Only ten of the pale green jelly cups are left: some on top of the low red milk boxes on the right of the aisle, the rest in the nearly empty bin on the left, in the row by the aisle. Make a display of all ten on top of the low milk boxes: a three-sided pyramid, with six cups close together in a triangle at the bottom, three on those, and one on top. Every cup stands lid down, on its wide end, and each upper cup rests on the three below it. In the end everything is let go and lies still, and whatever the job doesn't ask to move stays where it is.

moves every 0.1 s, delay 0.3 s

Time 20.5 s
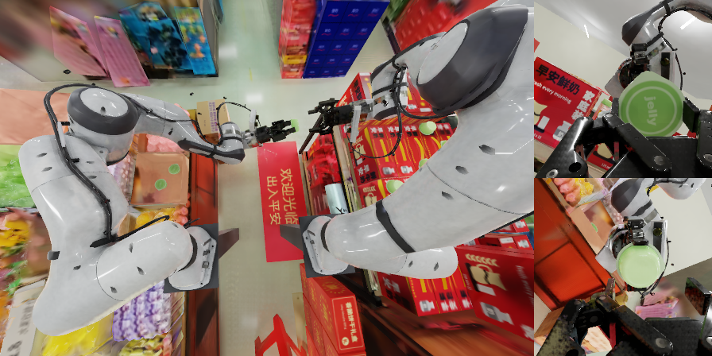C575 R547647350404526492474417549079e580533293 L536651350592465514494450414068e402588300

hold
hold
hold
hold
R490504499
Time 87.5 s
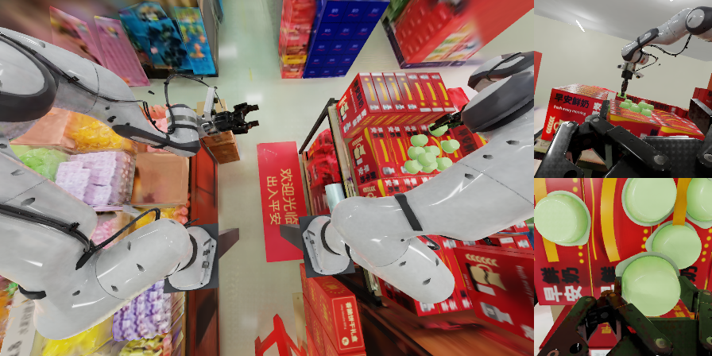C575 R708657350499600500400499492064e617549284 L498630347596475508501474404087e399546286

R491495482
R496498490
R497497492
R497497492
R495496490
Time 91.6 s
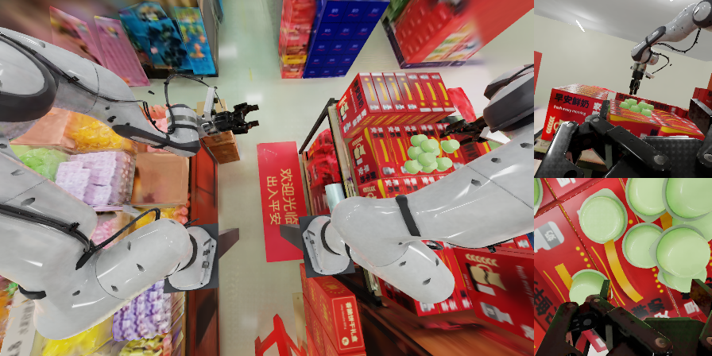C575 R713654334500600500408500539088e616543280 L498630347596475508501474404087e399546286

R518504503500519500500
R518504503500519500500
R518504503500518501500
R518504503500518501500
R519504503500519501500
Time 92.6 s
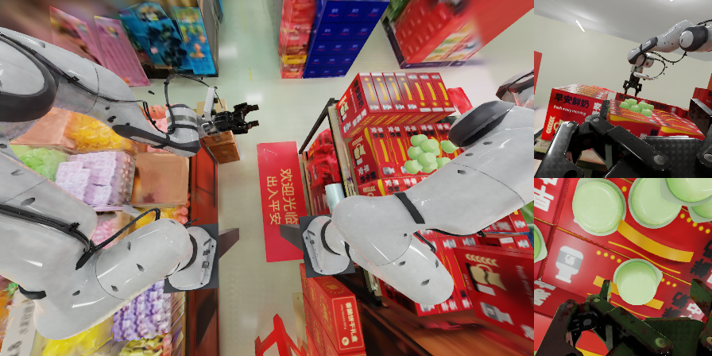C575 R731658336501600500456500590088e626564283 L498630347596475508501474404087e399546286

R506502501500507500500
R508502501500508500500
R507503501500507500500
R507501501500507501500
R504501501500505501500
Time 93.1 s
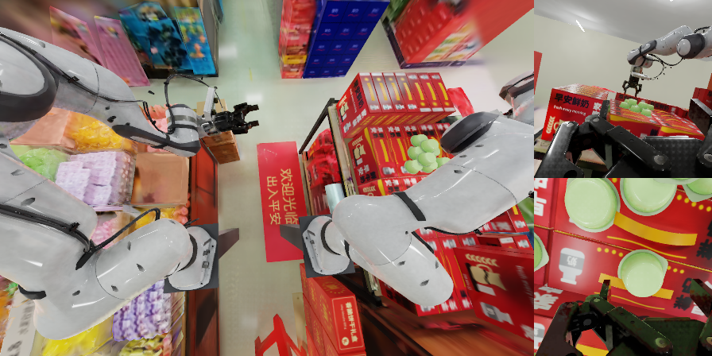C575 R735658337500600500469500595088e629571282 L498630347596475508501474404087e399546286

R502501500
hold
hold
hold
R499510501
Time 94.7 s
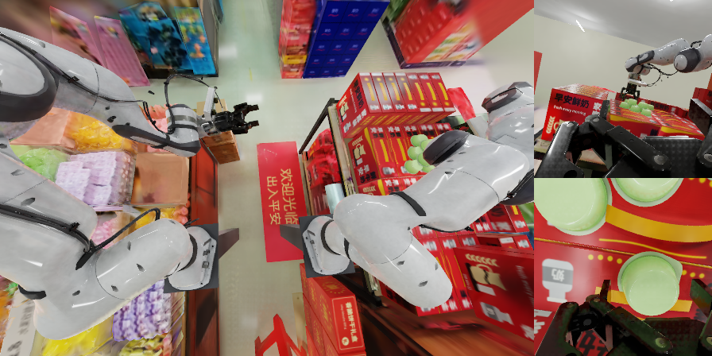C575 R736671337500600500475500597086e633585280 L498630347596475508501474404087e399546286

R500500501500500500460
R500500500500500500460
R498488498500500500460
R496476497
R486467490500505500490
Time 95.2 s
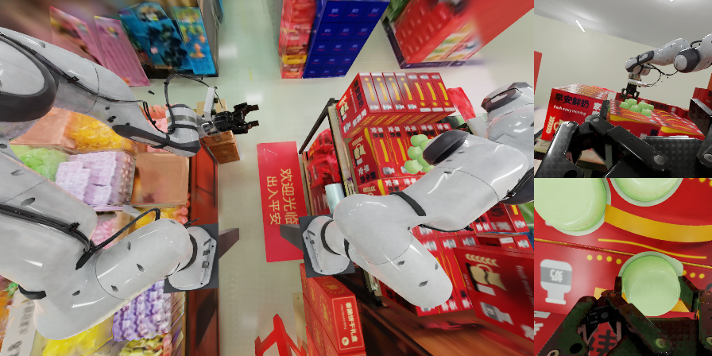C575 R736671337500600500475500597064e632583281 L498630347596475508501474404087e399546286

R478470485500510500490
R472482480500513500490
R472488481499514500490
R473491480499514500490
R473490481500514499490
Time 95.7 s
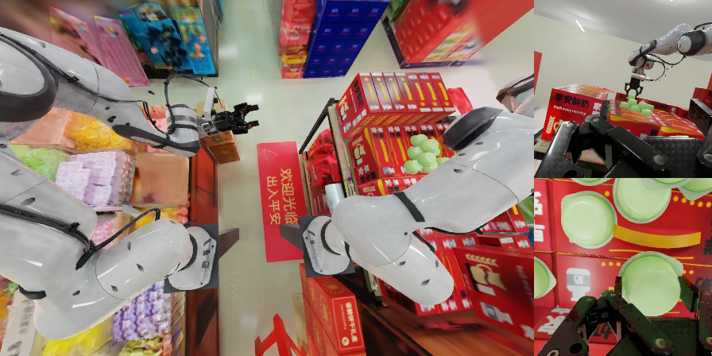C575 R731659333500600500485500599064e626564283 L498630347596475508501474404087e399546286

R474490482501513499490
R478492484500511500490e483472492
R483495488500509500490e489481493
R492497493500504500490
R492498495500503500490
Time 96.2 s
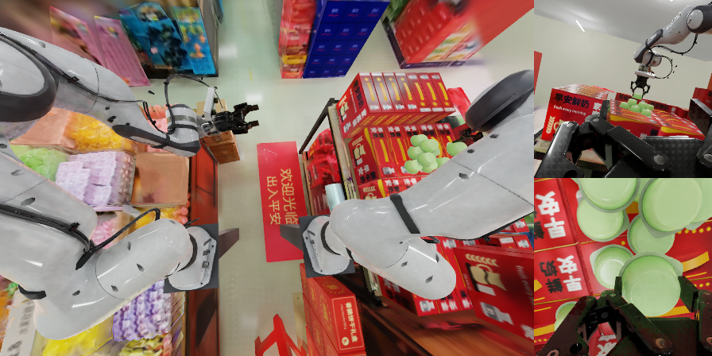C575 R718654324500600500510500599064e614545283 L498630347596475508501474404087e399546286

R492497495499504500490
R490496494499505500490
R492496495500504499490
R493498495
R494498495500502500490
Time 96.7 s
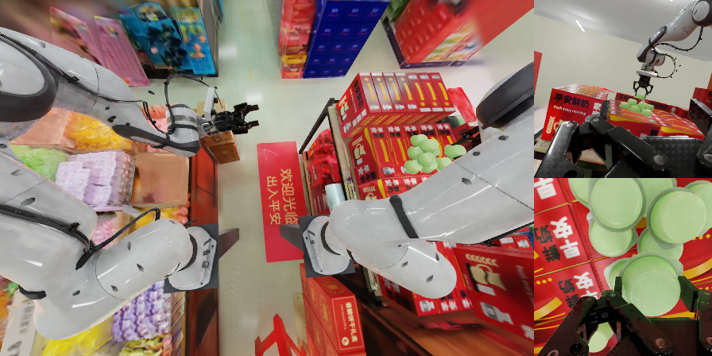C575 R713652320499600500520500598064e611539281 L498630347596475508501474404087e399546286

R493497495500503500490
R494496496500503500490
R495498497
R498499500
hold
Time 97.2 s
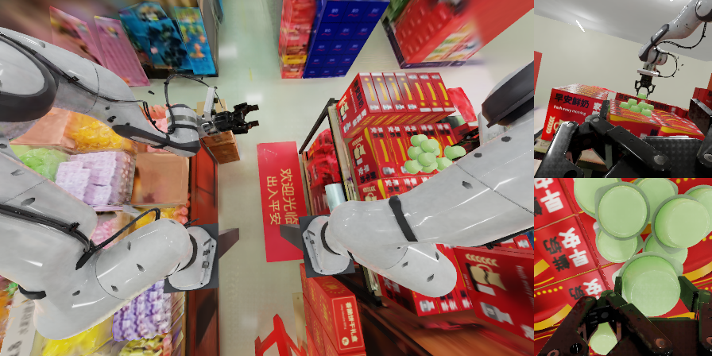C575 R710651317500600500526500597064e608536280 L498630347596475508501474404087e399546286

hold
R500510499
R500521499
R500525500
R501519502
R500510502
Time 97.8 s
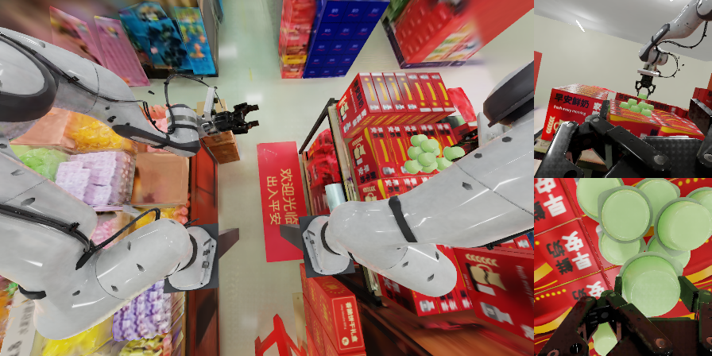C575 R709653317500600500526500596064e608536280 L498630347596475508501474404087e399546286

R500508501
R501509501
R501508501
R501505501
R500504501
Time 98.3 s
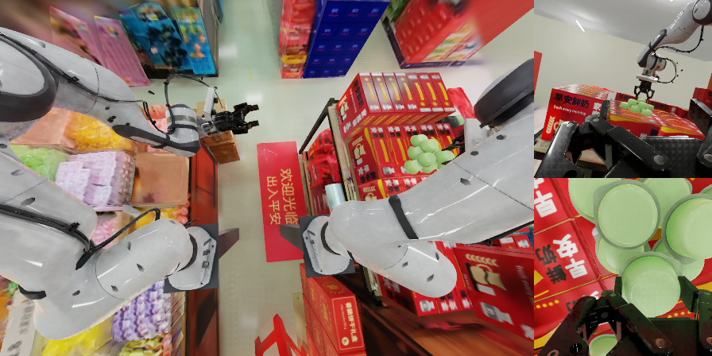C575 R709661317500600500527500596064e610539282 L498630347596475508501474404087e399546286

R500503502500500500524
R500502502500500500524
R501501501500500500524
R500500501500500500516
R503490498500500500507
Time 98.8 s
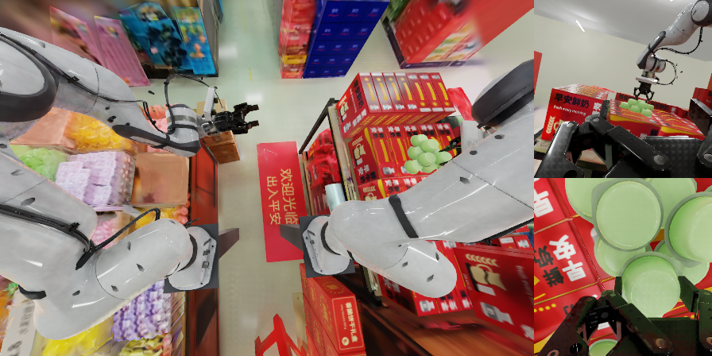C575 R709663317500600500526500596068e610540283 L498630347596475508501474404087e399546286

R506479496
R514477488500498501500
R520484483500496501500
R526498480499493500500
R526503482499492500500
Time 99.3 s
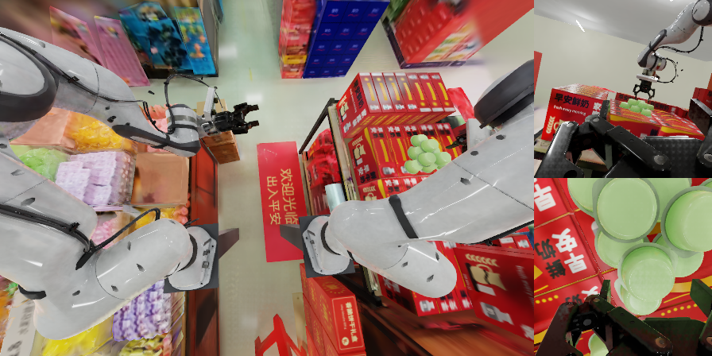C575 R711658316500600500526500597088e611540282 L498630347596475508501474404087e399546286

R525504484500492500500
R526503482500491501500
R527503481500491501500
R527504483500491501500
R524504485500492500500
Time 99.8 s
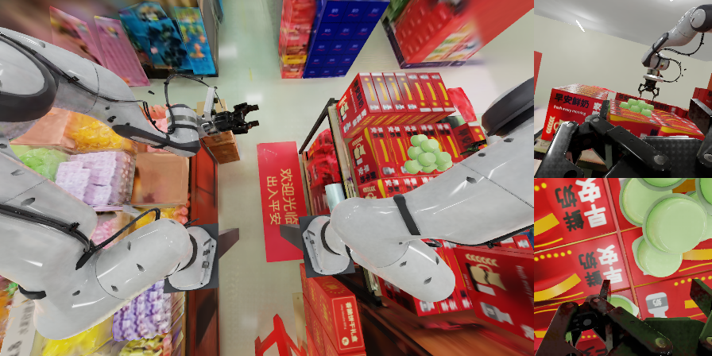C575 R724656306501600499514500599088e617543278 L498630347596475508501474404087e399546286

R519502487500494500500
R515501490500495500500
R508501495500497500500
R508502495500497500500
R507501495500497500500
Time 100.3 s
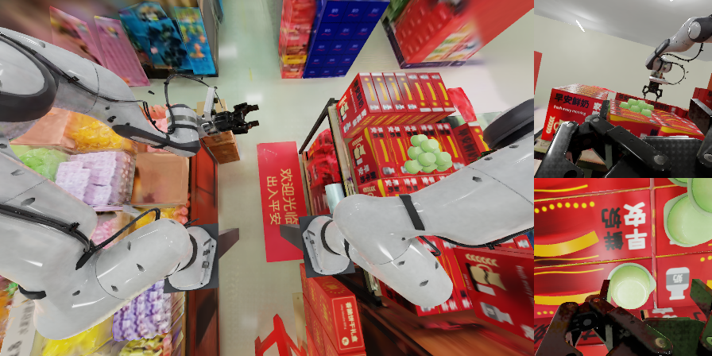C575 R736658297500600500500500600088e626550274 L498630347596475508501474404087e399546286

R509501494500497500500
R507501495
R506501497500498501500
R506501497
R507501495500498500500
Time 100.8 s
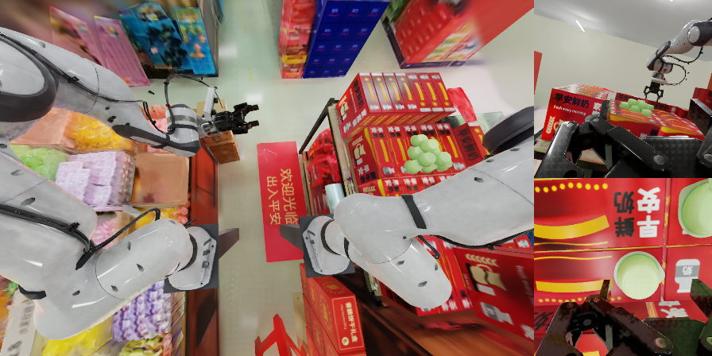C575 R740658294501600500495500600088e628553272 L498630347596475508501474404087e399546286

R506501496
R502500499
hold
hold
hold
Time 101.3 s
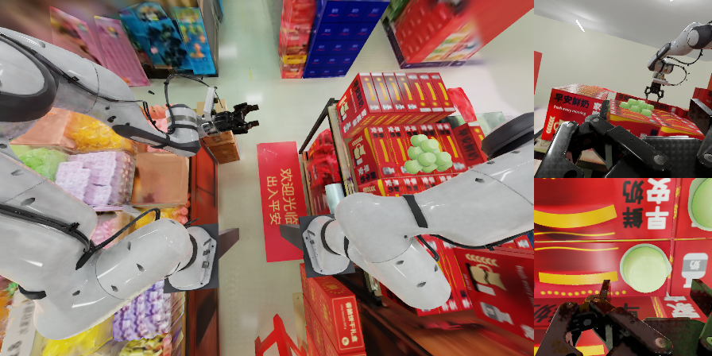C575 R743659292500600500493500600088e631556271 L498630347596475508501474404087e399546286

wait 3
R500511500
R500521501
R501525501
R502520502
R501511501
R501510500
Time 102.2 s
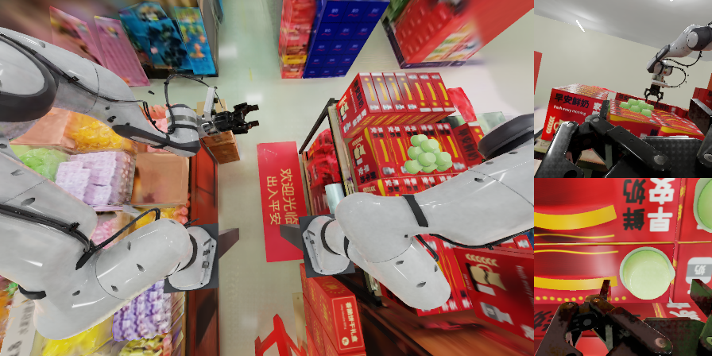C575 R743666292500600499493501600088e632558271 L498630347596475508501474404087e399546286

R501510501
R501509501
R501504501500499500460
R501501500500499500460
R500499501501500500460
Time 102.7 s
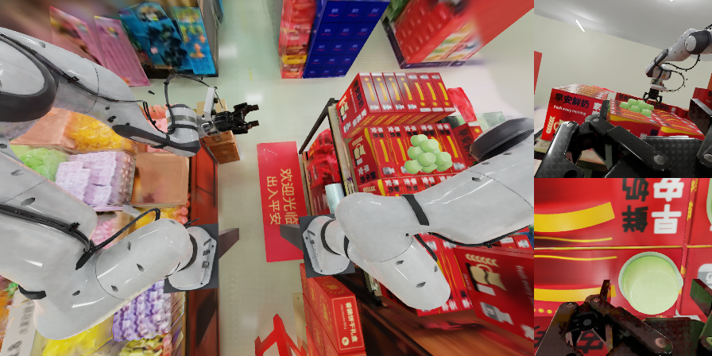C575 R743671292500600499493501600088e633561272 L498630347596475508501474404087e399546286

R500500500500500500460
R500500500500500500460
R500500500500500500460
R497488502500500500460
R495476503
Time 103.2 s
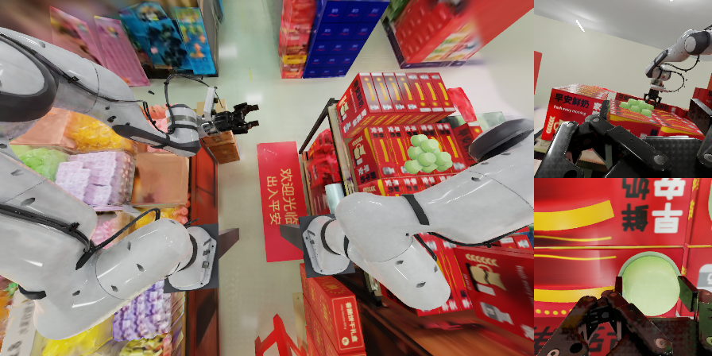C575 R743671292500600500492500600063e633562272 L498630347596475508501474404087e399546286

R486467508500499500490
R479469511500498500490
R474480515499497500490
R474485515499497500490
R474488514499498500490
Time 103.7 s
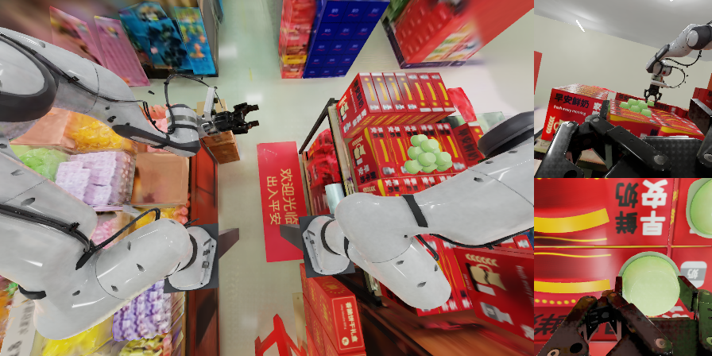C575 R740662295500600501491499600063e630555272 L498630347596475508501474404087e399546286

R474488514500498500490
R473488515500497499490
R473488515500497499490
R473488515499497499490
R473488515499498500490
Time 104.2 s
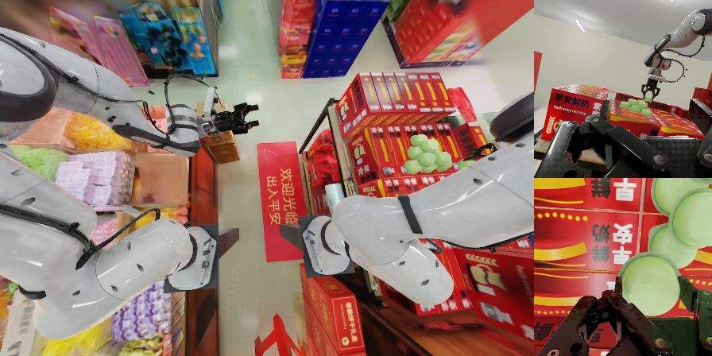C575 R726654304499600500485500599063e620543275 L498630347596475508501474404087e399546286

R474488516500498500490
R474488515500497500490
R476488513
R480491511499498499490
R484493509
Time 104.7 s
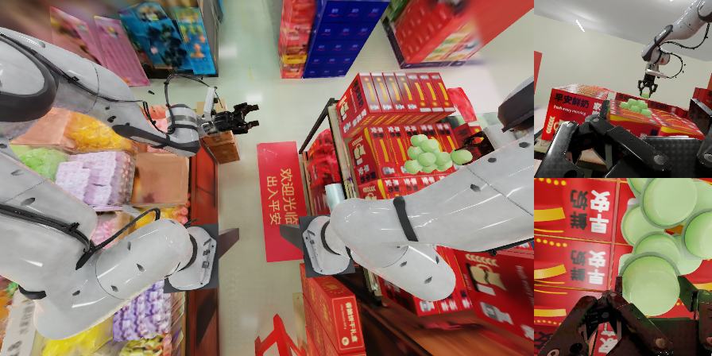C575 R713649313499600500480500598063e611535276 L498630347596475508501474404087e399546286

R492496503
R493496502500499500490
R493496503
R491496505
R492495504
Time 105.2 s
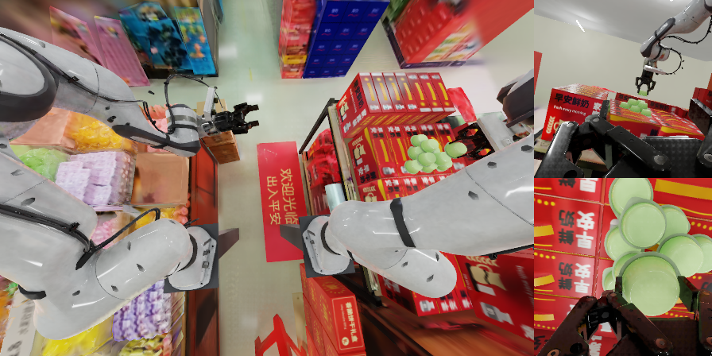C575 R704645319500600500477500597063e605530275 L498630347596475508501474404087e399546286

R494496502
R494497502500499500490
R494497503
R495497502
R497497501
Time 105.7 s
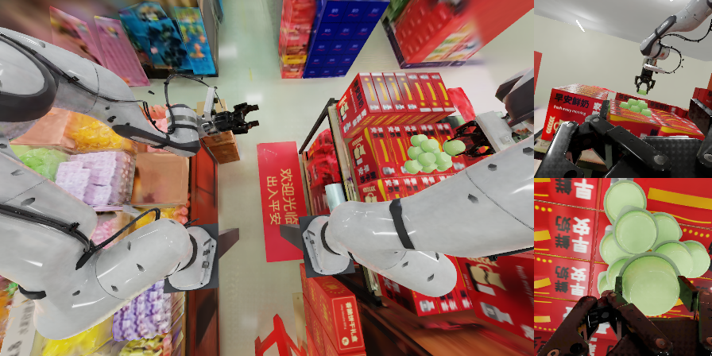C575 R701643321500600500475500597063e603528275 L498630347596475508501474404087e399546286

R499498500
hold
hold
hold
R500510499
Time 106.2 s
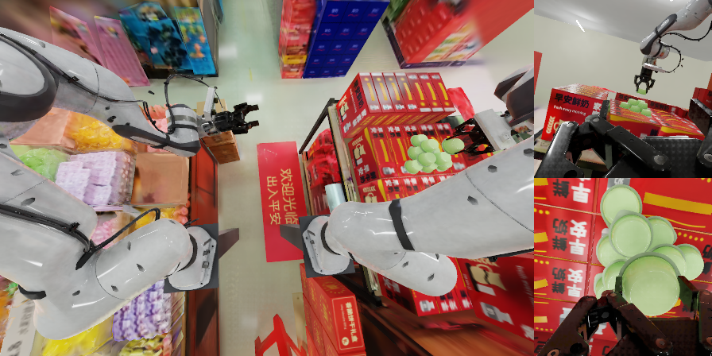C575 R699643322500600500475500597063e602528275 L498630347596475508501474404087e399546286

R500520498
R500524500
R501519501
R500510502
R501509501
R501509501
R501508501
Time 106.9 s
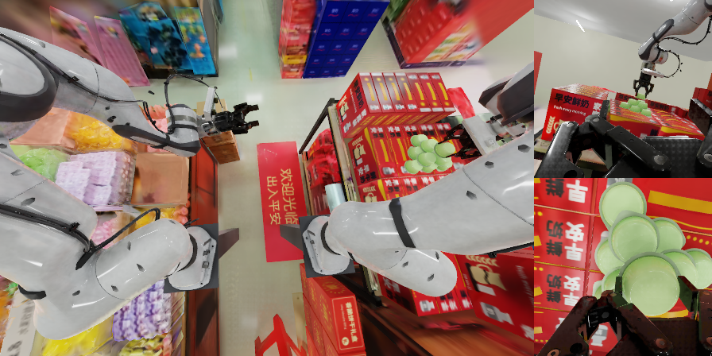C575 R699651321500600499475501597063e603530277 L498630347596475508501474404087e399546286

R500505501
R500504501
R500503501501500500525
R501502501501500500525
R501501501500500500525
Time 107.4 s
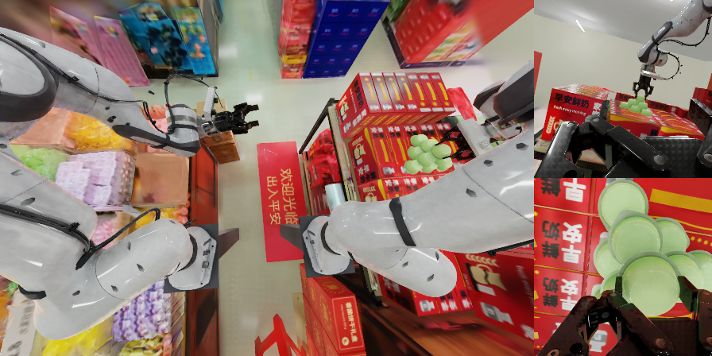C575 R699654321500600499475501597063e604531278 L498630347596475508501474404087e399546286

R500500501500499500517
R500487501500500500508
R500475501
R499455500
R499446499
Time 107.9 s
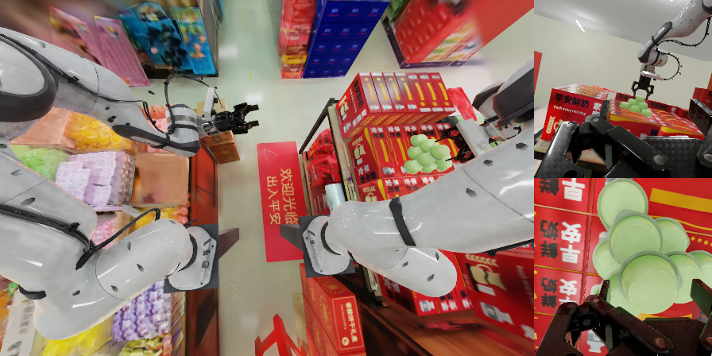C575 R699654322500600500475500597088e603530277 L498630347596475508501474404087e399546286

R499442499
R499444499
R499469499
R499492499
R501507499
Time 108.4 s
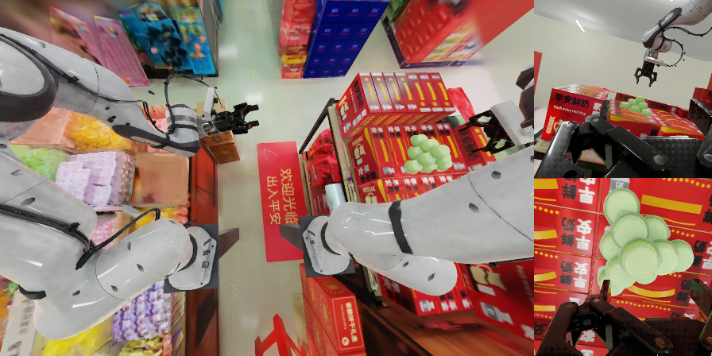C575 R700630322500600500475500597088e599524271 L498630347596475508501474404087e399546286

R501503501
R499497500
R499498499
hold
hold
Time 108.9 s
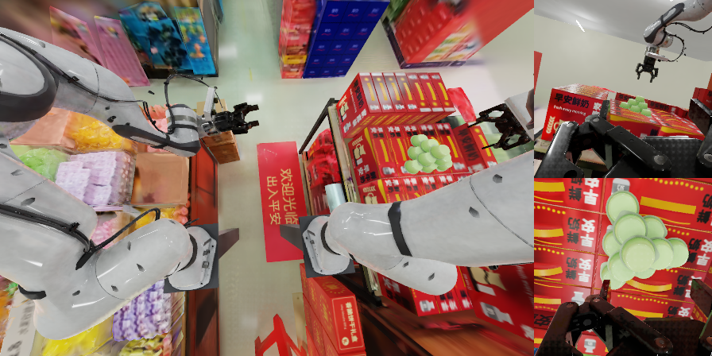C575 R699625322500600500475500597088e598522270 L498630347596475508501474404087e399546286

hold
hold
hold
hold
hold
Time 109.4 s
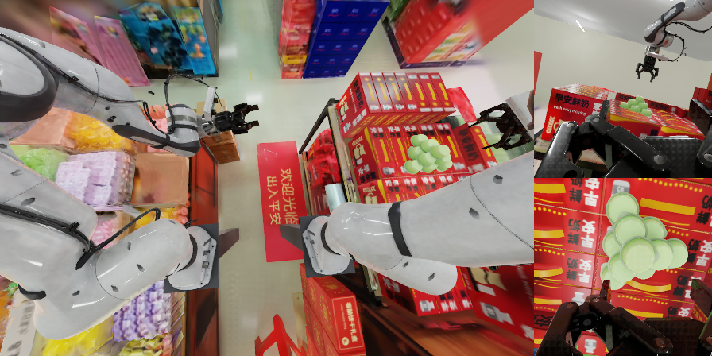C575 R699625322500600500475500597088e598522269 L498630347596475508501474404087e399546286

hold
hold
hold
hold
hold
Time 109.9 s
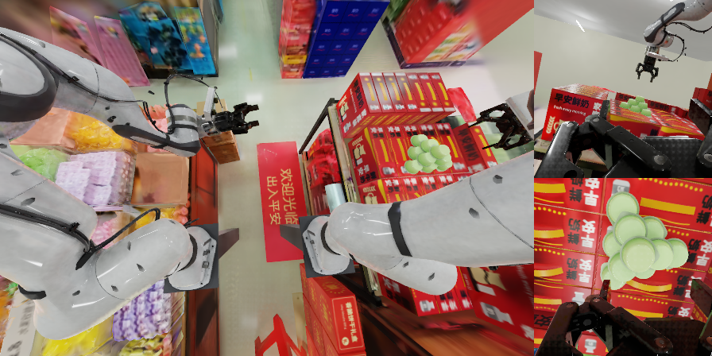C575 R699625322500600500475500597088e598522269 L498630347596475508501474404087e399546286

hold
hold
hold
hold
hold
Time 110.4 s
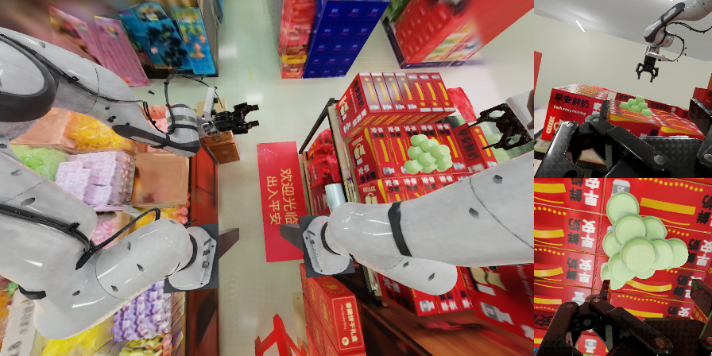C575 R699625321500600500475500597088e598522269 L498630347596475508501474404087e399546286

done
